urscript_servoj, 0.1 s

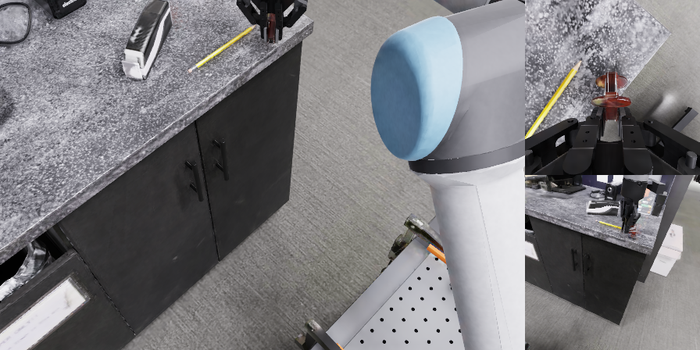R joints -202 -42 59 -107 -90 28, 779 -174 47, -1 0 -100, -77 -64 1, 14. Camera 213 376 798, 39 -36 -85, -68 -73 0
servoj([-3.5283, -0.7366, 1.0375, -1.8658, -1.5738, 0.4946])
rq_move(214)

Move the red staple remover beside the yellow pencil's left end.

servoj([-3.4938, -0.7758, 0.9859, -1.7799, -1.5696, 0.5141])
rq_move(255)
